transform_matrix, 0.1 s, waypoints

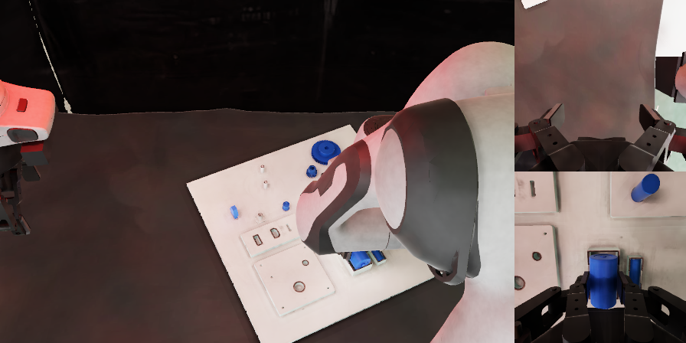R 365 -247 49, 0 0 -100, 38 -93 0, 30. L 324 256 289, -3 -3 -100, -100 -5 3, 85. Camera -128 -50 961, 59 -2 -81, -4 -100 0
right matrix: 0.926 0.377 0.000 0.365 0.377 -0.926 -0.003 -0.247 -0.001 0.002 -1.000 0.049; gripper: 0.030
left matrix: 0.051 -0.998 -0.031 0.324 -0.998 -0.050 -0.027 0.256 0.025 0.033 -0.999 0.289; gripper: 0.085

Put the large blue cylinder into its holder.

right matrix: 0.926 0.377 -0.004 0.367 0.377 -0.926 -0.002 -0.247 -0.004 0.001 -1.000 0.046; gripper: 0.000
left matrix: 0.051 -0.998 -0.032 0.324 -0.998 -0.051 -0.027 0.256 0.025 0.033 -0.999 0.289
